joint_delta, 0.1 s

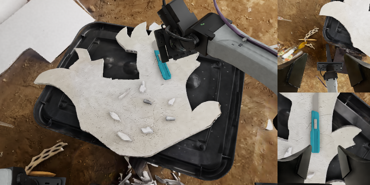R joints 42 130 120 -46 15 19, 432 -59 120, 58 18 -80, 31 -95 1, 62. L joints 12 86 111 -87 6 10, 278 447 302, 47 -1 -88, 0 -100 1, 87. Camera -1 0 709, 44 8 -90, 3 -100 -8

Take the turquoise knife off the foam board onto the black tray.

R517578609488527515499
